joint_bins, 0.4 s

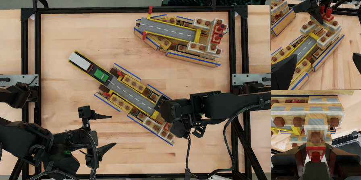R joints 9 88 69 -49 -23 -44, -108 -129 156, -41 28 -87, -55 -83 0, 31. L joints -28 80 66 -27 -30 -25, -119 80 242, 11 -81 -57, -99 -16 3, 79. Camera -3 -2 851, 2 0 -100, -1 -100 0

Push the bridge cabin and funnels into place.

128 128 127 128 127 128 0 128 128 128 128 128 128 245
